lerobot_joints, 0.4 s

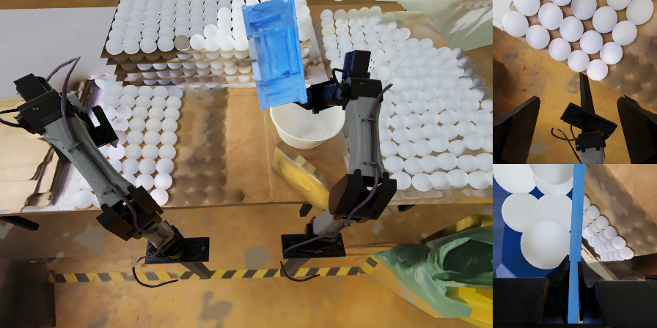R joints -9 88 97 -59 -34 71, 373 -164 330, 61 47 -64, -65 -17 -74, 7. L joints 41 86 110 -87 5 11, 215 405 312, 40 22 -89, 49 -87 0, 87. Camera -180 11 911, 49 -2 -87, -4 -100 1
{"right_j1.pos": -9.2, "right_j2.pos": 87.6, "right_j3.pos": 96.5, "right_j4.pos": -59.3, "right_j5.pos": -34.4, "right_j6.pos": 71.1, "right_grip.pos": 8, "left_j1.pos": 40.8, "left_j2.pos": 85.7, "left_j3.pos": 109.7, "left_j4.pos": -87.5, "left_j5.pos": 5.3, "left_j6.pos": 10.5, "left_grip.pos": 100}

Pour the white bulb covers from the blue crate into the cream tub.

{"right_j1.pos": -15.6, "right_j2.pos": 84.8, "right_j3.pos": 87.7, "right_j4.pos": -51.5, "right_j5.pos": -54.1, "right_j6.pos": 71.0, "right_grip.pos": 0, "left_j1.pos": 40.8, "left_j2.pos": 85.7, "left_j3.pos": 109.7, "left_j4.pos": -87.5, "left_j5.pos": 5.3, "left_j6.pos": 10.5, "left_grip.pos": 100}
